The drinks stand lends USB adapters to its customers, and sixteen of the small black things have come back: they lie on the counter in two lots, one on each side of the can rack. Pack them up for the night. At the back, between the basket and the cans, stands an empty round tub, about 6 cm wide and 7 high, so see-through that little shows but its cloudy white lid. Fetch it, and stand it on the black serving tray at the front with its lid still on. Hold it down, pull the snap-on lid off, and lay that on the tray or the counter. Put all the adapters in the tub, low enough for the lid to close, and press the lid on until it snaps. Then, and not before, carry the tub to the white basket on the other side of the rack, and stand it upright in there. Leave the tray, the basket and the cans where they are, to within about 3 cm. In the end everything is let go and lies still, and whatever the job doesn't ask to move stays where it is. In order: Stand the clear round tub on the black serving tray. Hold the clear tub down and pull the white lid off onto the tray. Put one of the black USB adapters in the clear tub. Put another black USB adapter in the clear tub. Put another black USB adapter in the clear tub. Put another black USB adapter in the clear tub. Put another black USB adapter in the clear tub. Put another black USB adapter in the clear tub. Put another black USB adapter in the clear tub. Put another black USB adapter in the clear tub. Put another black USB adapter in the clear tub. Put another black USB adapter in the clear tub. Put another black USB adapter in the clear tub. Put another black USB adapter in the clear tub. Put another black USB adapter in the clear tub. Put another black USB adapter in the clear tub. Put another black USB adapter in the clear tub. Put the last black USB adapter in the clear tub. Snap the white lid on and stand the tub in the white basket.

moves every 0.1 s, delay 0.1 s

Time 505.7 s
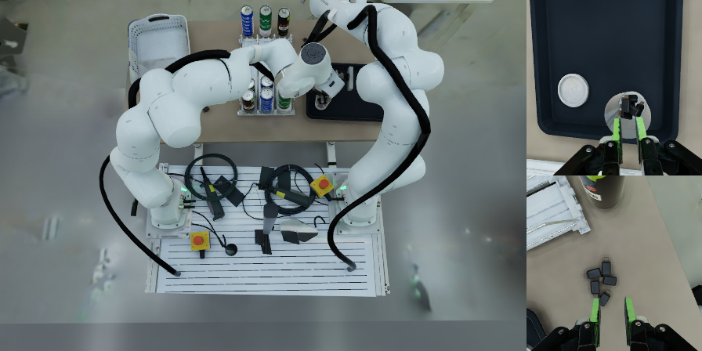C576 R553771480483598507540500592027e586674361 L556763398528595517502517401020e434672336

R497502501501502501506 L475479497497485500500
R493503502501505502506 L474478497497485500500
R486507503502511503500 L473477497497485500520
R481510504503515504500 L472478498497485500520
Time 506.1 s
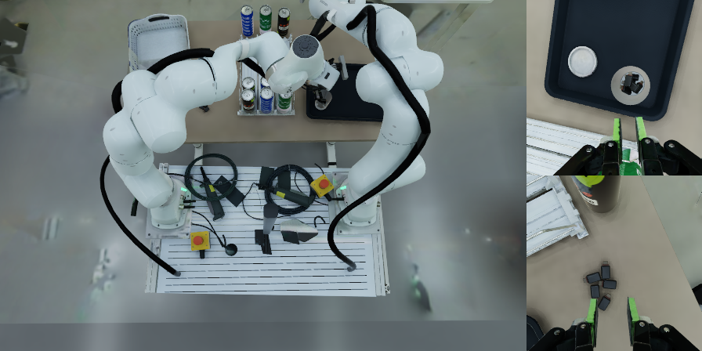C576 R551772480481598509546500589034e586674361 L546753397525595518523513403022e426666330

R479512505504516504500 L473479497497484500516
R481513504503516504500 L474479497497484499507
R488515503502509502500 L472480497497485500500
R494517502 L470481497497485500500
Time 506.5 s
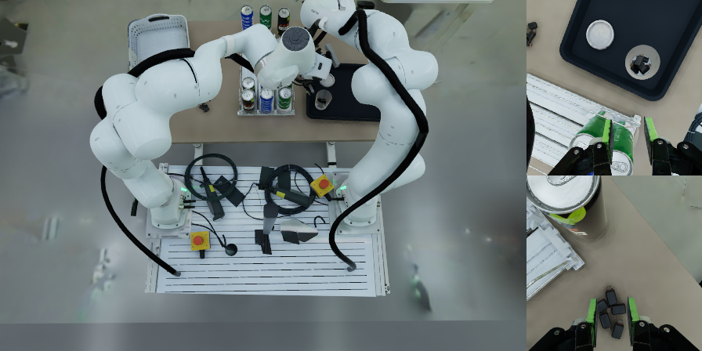C576 R543777482479596517564500577034e583675361 L535743396521596520545508411040e418661324

R499517501 L469483497497484500500
R500514501 L469484497497484499500
R499511500 L468487497497485500500
R499510500 L467489497497485500500
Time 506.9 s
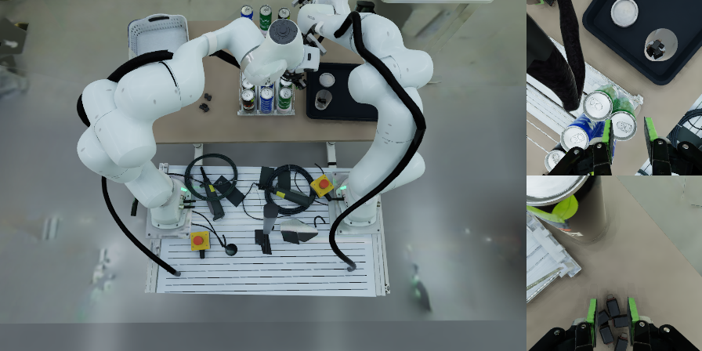C576 R542783482480596518565500576034e581677363 L522736395516597520565505424040e410657318

R500508500 L467492497497485500500
R500506500 L467493496497485499500
R500502500500501501466 L465495497497484499500
R499500500500501501466 L465496497497484499500
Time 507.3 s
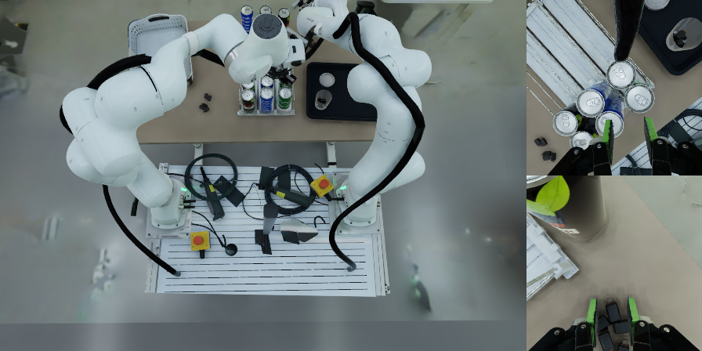C576 R542786482480596518565500576032e581678364 L508732394512597519581501441040e402656312

R500500500500500501470 L465499497497485500500
R500500500500500500479 L466500496497485500500
R500491500500500500484 L466503496497485500500
R500483499500500500484 L466504496498485499500
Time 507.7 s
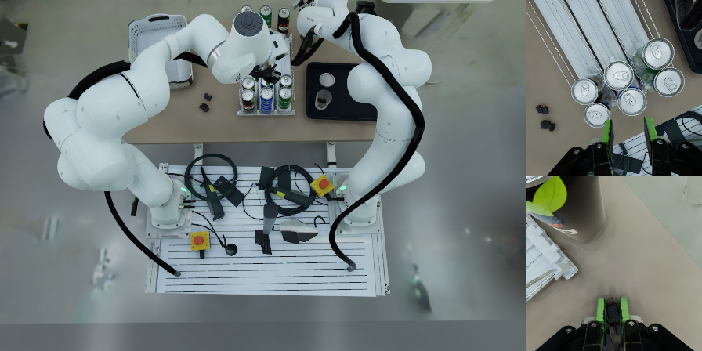C576 R542786482479596518565500576016e581677364 L494731393508598517592499461040e395655305

R501474490500500500484 L465507497498485499500
R503473482499501499490 L466508497497485499500
R505482471498501498490 L468512497497484500500
R506490466497502497490 L469514497497484500500
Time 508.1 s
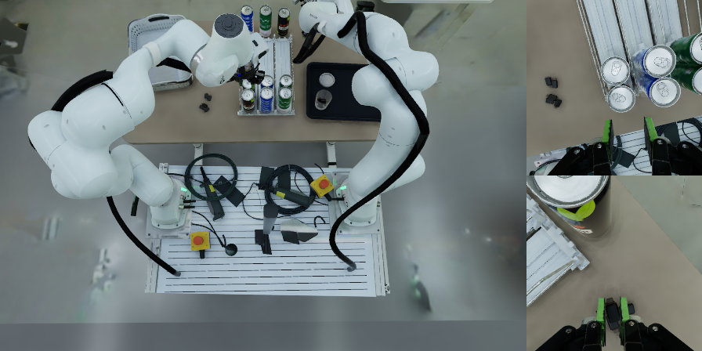C576 R543776478480596517566500576016e583673358 L479734391505599515599497484040e389655299

R507495463497502497490 L471517497498485500500
R507492464498502497490 L471518497497485499500
R506490464498502498490 L473521498497485499500
R506491464498502497490 L475524498498485499500
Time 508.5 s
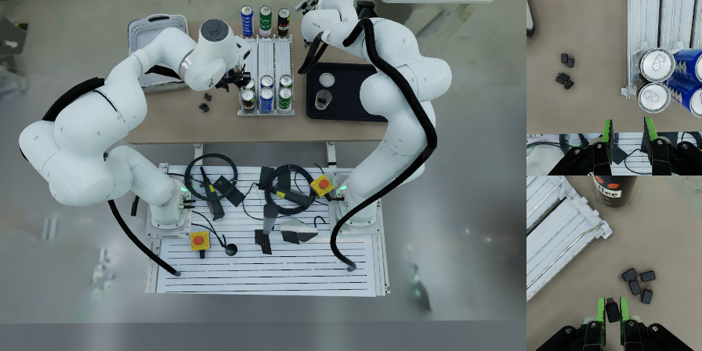C576 R545773464484598514568501574016e585666348 L467741390502599511600497508040e386656294

R506493465498502497490 L477525498498484499500
R506493465498502497490 L478526497498484499500
R507492464497502498490 L478526499497485499500
R507491464497502498490 L479527499498485499500
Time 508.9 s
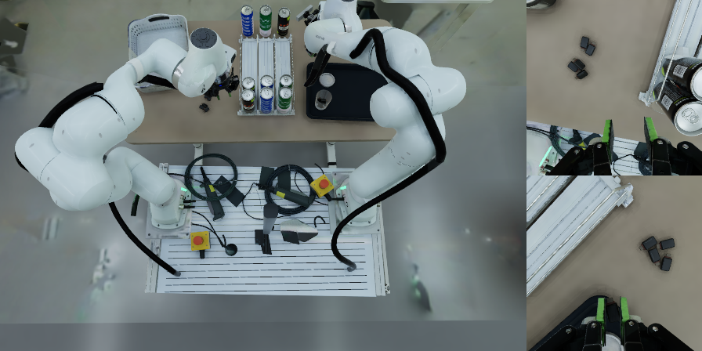C576 R548770450488599511569501572016e589660337 L457752389501600508595497531040e385657291

R506491465498502498490 L479527499498485499500
R505492465498502497490 L479527498498485500500
R506493464498502497490 L483522498498487500500
R506492464498502497490 L486517499498490499500
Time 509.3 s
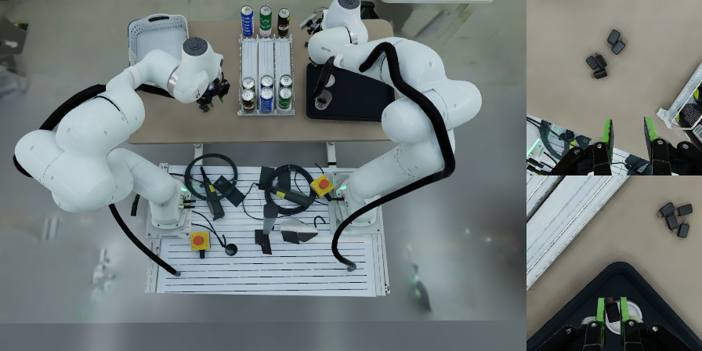C576 R551766436491599508571501570016e594657326 L448763388499600504586498551040e386657291

R506492464498502498490 L490514500499491499500
R506492464498502498490 L489514500499492500500
R506493465498502498490 L492512500499494500500
R506493465497502497490 L494510500499495500500
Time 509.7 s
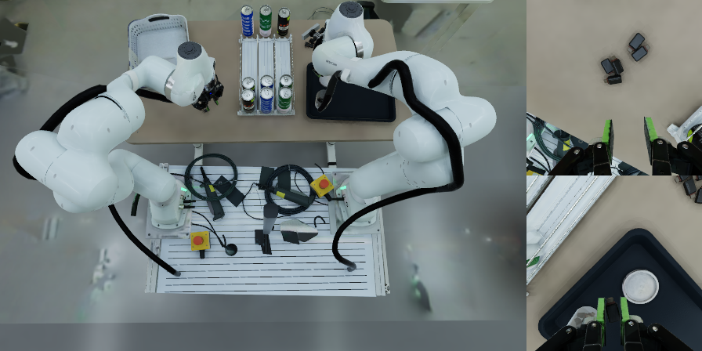C576 R553763421494600505573501568016e599656314 L443769387500600502579499562040e387657291

R503496479 L497505500500497499500
R503498482 L497505499500497500500
R504501480499501499490 L496505499500497500500
R505499475499502498490 L495505500499497500500
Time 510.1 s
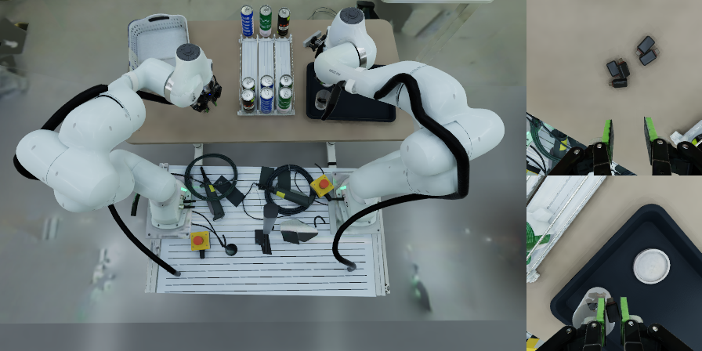C576 R555762412497600502574501567016e602656307 L441771387500600501575500566040e387657292

R502497486 L498503501
R502501491 L499503500
R502504490499500499490 L499503500500499499500
R502503488 L498504500500498499500
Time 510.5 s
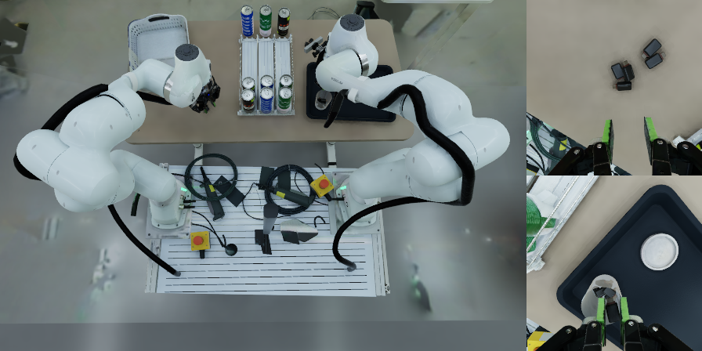C576 R556762406498600502575500566016e604656302 L440772387500600500574500568040e388656292

R502500490499501499490 L498503500
R502501491 L499502500
R502501492 L500502500500499500500
R502501491 L499503500
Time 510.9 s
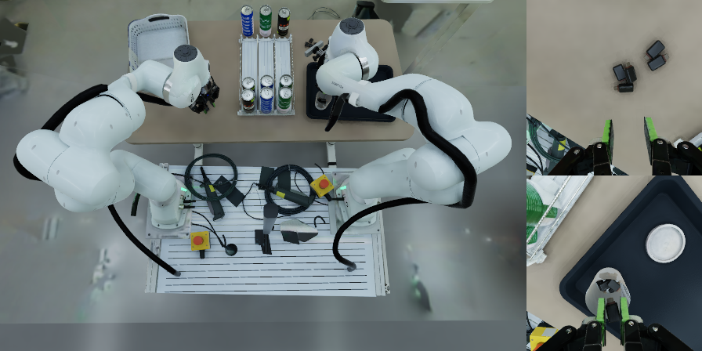C576 R557762403499600500576500565016e605656299 L439773387500600500573500569040e388656292

R502501491 L498503500500498500500
R501501494 L499502500
R500501498
hold
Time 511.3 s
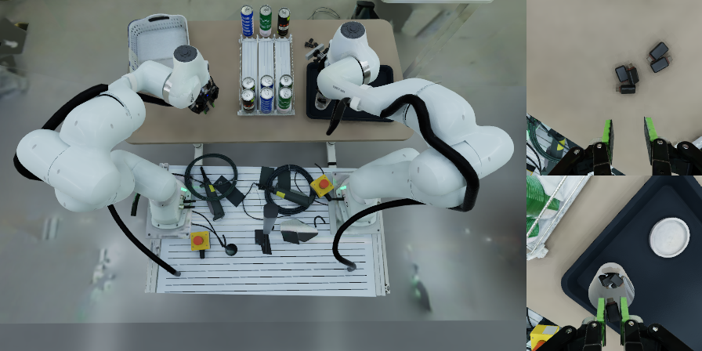C576 R558762400500600500576500565016e606657297 L439774387500600500571500570040e388656292

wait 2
R499505499 L497505504
R498510498 L493509508
R497516498 L490517512
R497518499 L490521513
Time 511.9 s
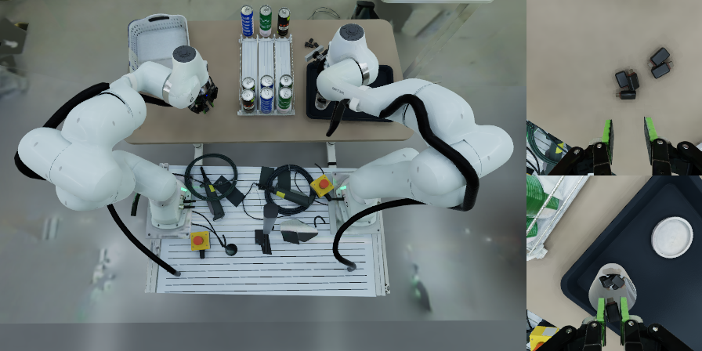C576 R557765400500600501576500565016e605657298 L437776389500600500571500570040e389656294

R499516500 L494520508
R500514500 L498515503
R500507500500501500514 L500510500
R500503500499501500506 L500509500
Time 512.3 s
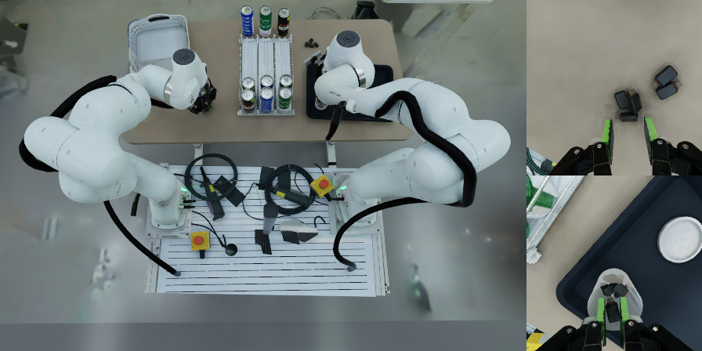C576 R557771399500600501576500565016e604656300 L435784391500600500571500570040e392655301

R500500501500500500506 L500508501
L500506501
R500492500 L500502500500501500461
R500483500 L500501500500501500461
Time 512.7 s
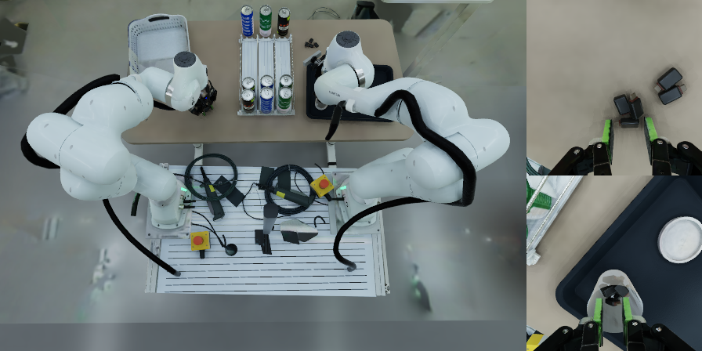C576 R557771400500600501576500565021e604656301 L435786391500600500571500570038e393655303

R500474506499502500500 L500500500500500500464
R500473513499505500500 L500500500500500500473
R499485525499511500500 L500492500500500500473
R498495532499515499500 L500483500500500500473
